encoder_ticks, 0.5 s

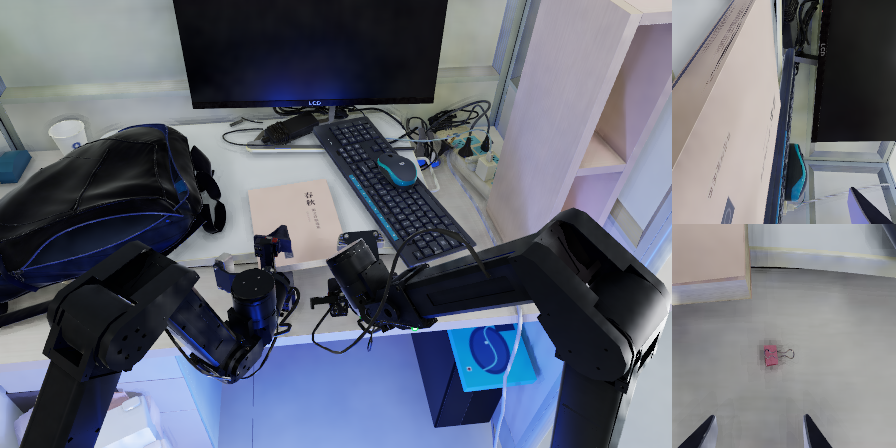R joints 38 103 51 2 25 26, 385 -115 64, 70 1 -71, 1 -100 0, 43. L joints -39 133 59 70 -23 -92, 472 6 93, 96 -27 -9, 9 0 100, 88. Camera -138 -10 735, 72 -9 -69, -12 -99 0
2483,3216,2630,2067,2332,2345,43,1601,3556,2724,2849,1785,1005,88

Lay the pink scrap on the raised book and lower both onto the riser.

2485,3220,2630,2065,2337,2350,44,1601,3556,2726,2843,1793,1000,88
